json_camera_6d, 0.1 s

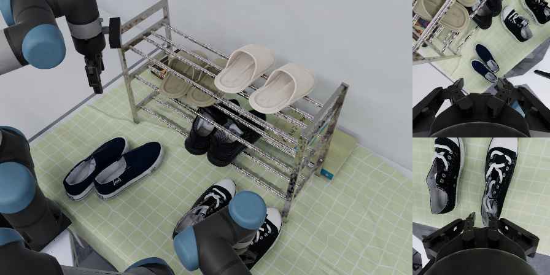R 53 304 999, -11 57 82, 88 44 -19, 30. L -285 -155 1027, -2 64 77, 13 76 -63, 85. Camera 1065, 0 -63 -78
{"right": {"position": [0.053, 0.304, 0.999], "rotation": [0.465, -0.697, 0.545, 0.879, 0.438, -0.188], "gripper": 0.030}, "left": {"position": [-0.285, -0.155, 1.027], "rotation": [0.991, -0.090, 0.096, 0.131, 0.764, -0.632], "gripper": 0.085}}

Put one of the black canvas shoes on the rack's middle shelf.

{"right": {"position": [0.051, 0.314, 1.014], "rotation": [0.465, -0.696, 0.547, 0.878, 0.440, -0.187], "gripper": 0.030}, "left": {"position": [-0.285, -0.155, 1.027], "rotation": [0.991, -0.090, 0.097, 0.131, 0.764, -0.632], "gripper": 0.085}}
